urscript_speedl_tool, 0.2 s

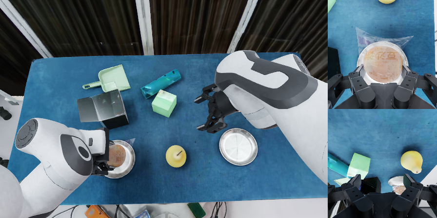R 99 700 268, -59 81 -2, 3 0 -100, 85. L -192 782 152, 34 94 3, 8 0 -100, 70. Camera 851, -2 92 38, 100 2 0

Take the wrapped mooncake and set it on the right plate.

speedl(in_tool([0.000, 0.000, 0.000, 0.00, 0.00, 0.00]), a=5) # right
rq_move(0) # right
speedl(in_tool([0.136, -0.047, -0.033, -0.01, 0.03, 0.00]), a=5) # left
rq_move(45) # left
